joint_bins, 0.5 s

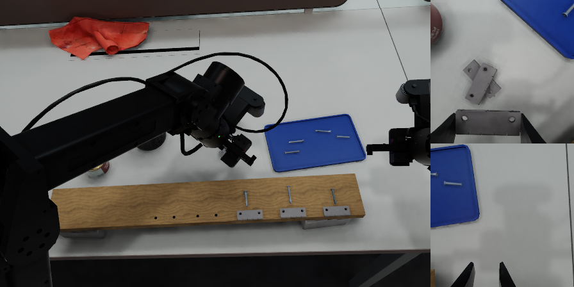R joints 1 77 57 -38 2 2, 337 -295 122, 50 0 -86, 1 -100 1, 20. L joints -37 114 92 -45 -2 5, 375 20 70, 26 -23 -94, -67 -74 0, 46. Camera -3 -10 691, 53 7 -85, 3 -100 -7

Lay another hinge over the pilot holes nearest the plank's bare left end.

128 128 128 128 128 128 58 110 82 87 119 103 62 119
